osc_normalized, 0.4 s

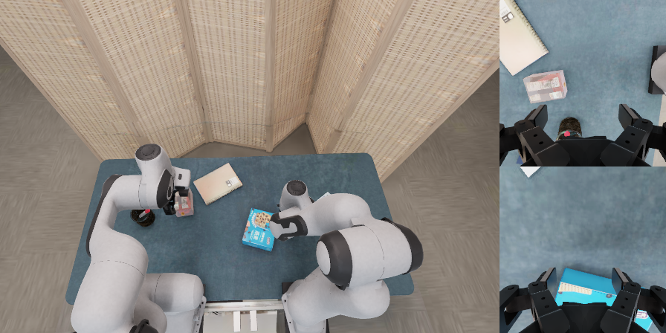R 317 -192 89, -1 0 -100, -100 0 1, 67. L 320 255 315, -3 1 -100, -100 1 3, 85. Camera -87 -16 1268, 50 -1 -86, -2 -100 0

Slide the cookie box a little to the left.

[-0.001, -0.002, 0.002, 0.000, 0.000, 0.000, -0.57, 0.000, 0.000, 0.000, 0.000, 0.000, 0.000, -1.00]
